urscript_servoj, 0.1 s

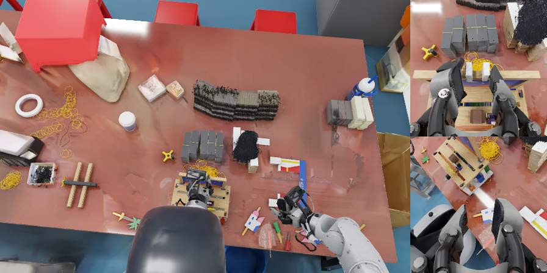R joints -38 8 16 -111 -6 -35 10, 355 -297 251, 43 72 -54, 70 -65 -30, 35. L joints 80 -98 -47 -99 104 38 -43, 460 -24 212, 89 -6 -45, -5 -100 2, 32. Camera 58 -50 1396, 44 2 -90, 8 -100 1
servoj([-0.6606, 0.1411, 0.2746, -1.9344, -0.1033, -0.6071, 0.1778]) # right
rq_move(182) # right
servoj([1.4034, -1.7025, -0.8231, -1.7246, 1.8065, 0.6593, -0.7440]) # left
rq_move(187) # left

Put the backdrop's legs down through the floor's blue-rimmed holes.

servoj([-0.6593, 0.1423, 0.2858, -1.9512, -0.0753, -0.5603, 0.2510]) # right
rq_move(181) # right
servoj([1.4080, -1.7021, -0.8231, -1.7215, 1.8036, 0.6596, -0.7241]) # left
rq_move(164) # left
